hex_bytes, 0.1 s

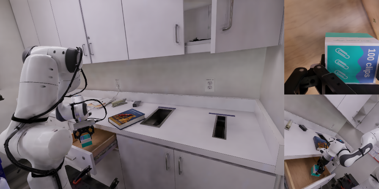R -481 559 899, -2 100 -2, -87 -2 -48, 71. Camera 492, -3 27 96, 99 10 0

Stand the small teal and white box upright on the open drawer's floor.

80080185B8017F77F7A81
